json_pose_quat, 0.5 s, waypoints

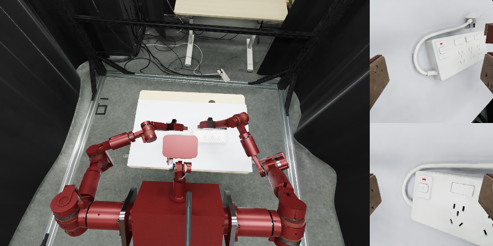R 535 -122 106, 27 44 -86, 14 -90 -41, 74. L 512 26 121, 28 -62 -74, -20 -78 59, 73. Camera 3 -21 1296, 42 2 -91, 4 -100 0
{"right": {"position": [0.535, -0.122, 0.106], "rotation": [0.221, -0.963, -0.040, -0.149], "gripper": 0.074}, "left": {"position": [0.512, 0.026, 0.121], "rotation": [0.324, 0.930, -0.052, 0.166], "gripper": 0.073}}

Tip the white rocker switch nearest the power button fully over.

{"right": {"position": [0.535, -0.122, 0.114], "rotation": [0.221, -0.963, -0.040, -0.150]}, "left": {"rotation": [0.324, 0.930, -0.053, 0.166], "gripper": 0.074}}
